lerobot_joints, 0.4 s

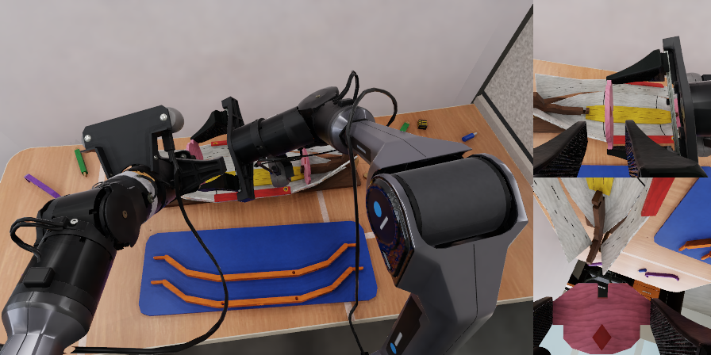R joints 7 101 -62 69 61 45, 341 64 157, 12 83 -54, -95 -6 -30, 79. L joints -6 60 -41 -15 29 -1, 298 91 210, 73 -22 -65, -4 -96 28, 31. Camera -31 6 646, 56 -7 -83, -12 -99 0
{"right_j1.pos": 6.7, "right_j2.pos": 101.5, "right_j3.pos": -62.4, "right_j4.pos": 68.8, "right_j5.pos": 61.3, "right_j6.pos": 45.0, "right_grip.pos": 79, "left_j1.pos": -5.8, "left_j2.pos": 59.6, "left_j3.pos": -40.9, "left_j4.pos": -15.1, "left_j5.pos": 29.2, "left_j6.pos": -1.3, "left_grip.pos": 31}

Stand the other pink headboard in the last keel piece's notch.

{"right_j1.pos": 7.0, "right_j2.pos": 100.2, "right_j3.pos": -62.2, "right_j4.pos": 69.4, "right_j5.pos": 61.9, "right_j6.pos": 45.3, "right_grip.pos": 66, "left_j1.pos": -5.8, "left_j2.pos": 59.6, "left_j3.pos": -40.9, "left_j4.pos": -15.1, "left_j5.pos": 29.2, "left_j6.pos": -1.3, "left_grip.pos": 30}
